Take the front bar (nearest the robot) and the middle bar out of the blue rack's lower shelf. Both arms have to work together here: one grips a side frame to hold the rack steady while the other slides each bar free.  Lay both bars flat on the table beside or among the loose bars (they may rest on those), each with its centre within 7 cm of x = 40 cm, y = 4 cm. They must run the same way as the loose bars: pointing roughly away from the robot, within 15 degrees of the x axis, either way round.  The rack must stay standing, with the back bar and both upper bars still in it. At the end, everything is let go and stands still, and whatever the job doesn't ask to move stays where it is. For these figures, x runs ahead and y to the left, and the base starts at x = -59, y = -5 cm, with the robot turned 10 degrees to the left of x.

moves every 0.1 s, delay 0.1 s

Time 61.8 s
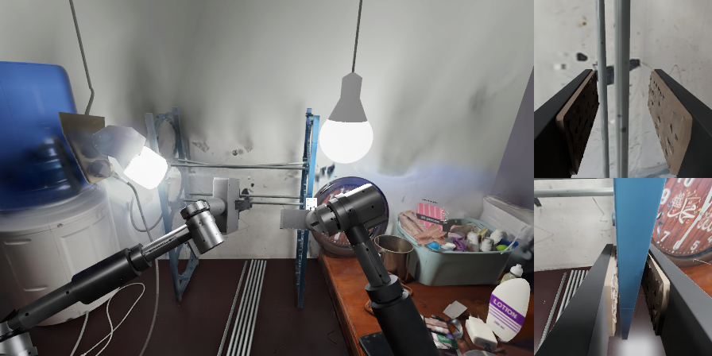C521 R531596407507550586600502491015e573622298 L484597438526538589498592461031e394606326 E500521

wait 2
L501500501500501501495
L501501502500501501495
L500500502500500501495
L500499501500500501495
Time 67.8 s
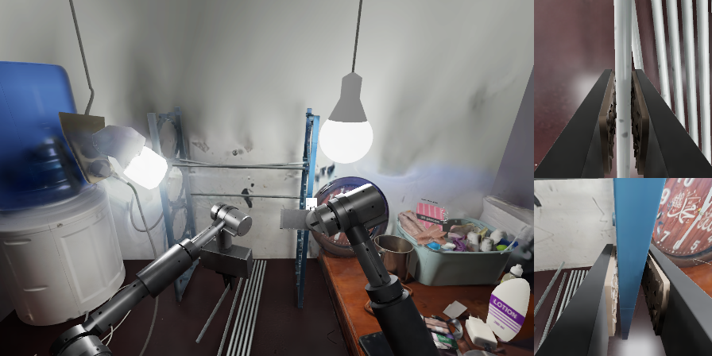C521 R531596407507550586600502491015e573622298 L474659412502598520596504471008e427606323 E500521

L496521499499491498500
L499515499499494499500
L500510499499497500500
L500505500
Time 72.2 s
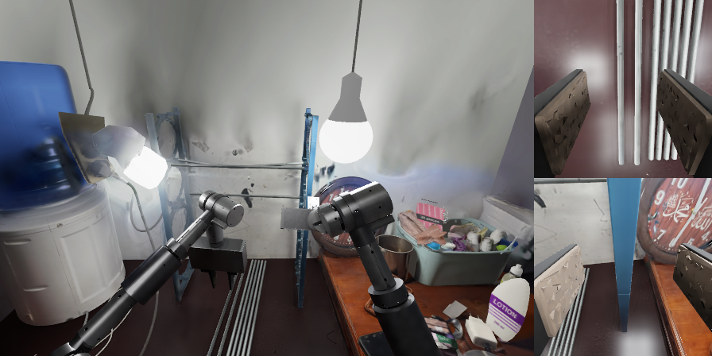C521 R531592400507550586600503491062e571622297 L471646400502598518599500486042e424611319 E500521

R498484473
R498488480
R498491486
R499496493e502498505
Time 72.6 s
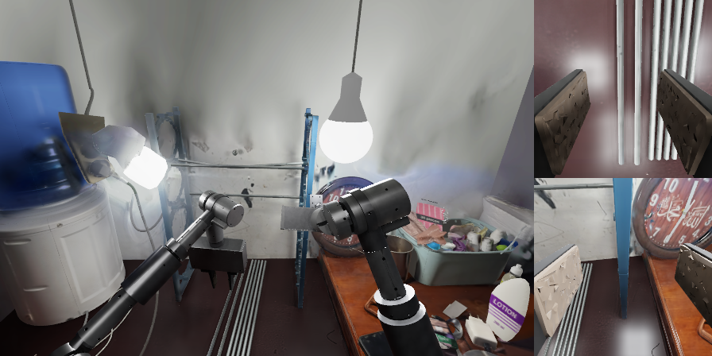C521 R530586391507550587600503491063e569622295 L471646400502598518599500486042e424611319 E500521

R499498498e504498505
hold
hold
hold
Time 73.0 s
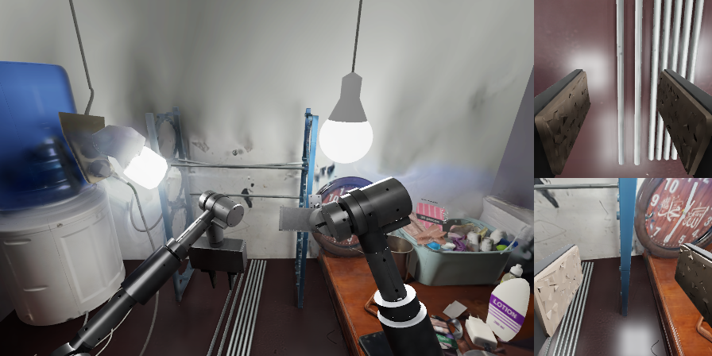C521 R529585389506549587600502491063e569622296 L471646400502598518599500486042e424611319 E500521

hold
hold
hold
hold
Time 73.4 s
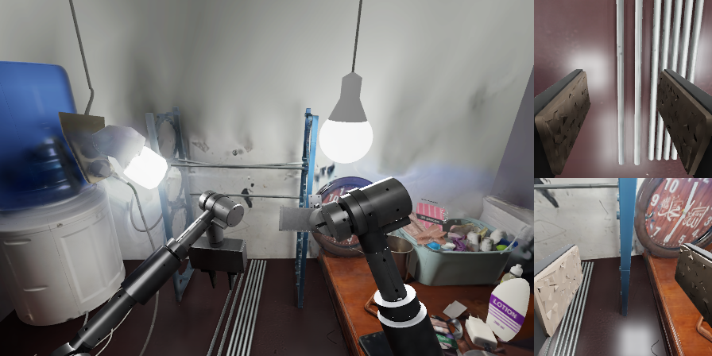C521 R529585389506549587600502491063e569622296 L471646400502598518599500486042e424611319 E500521

hold
hold
hold
hold
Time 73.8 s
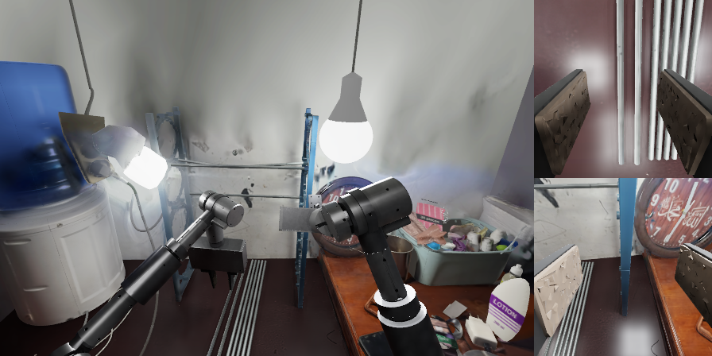C521 R529585389506549587600502491063e569622296 L471646400502598518599500486042e424611319 E500521

hold
hold
hold
hold
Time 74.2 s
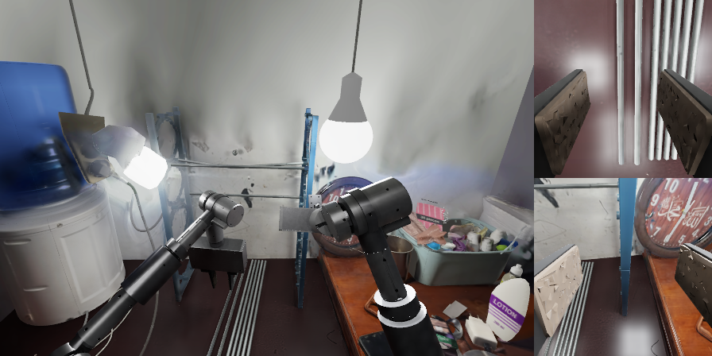C521 R529585389506549587600502491063e569622296 L471646400502598518599500486042e424611319 E500521

done
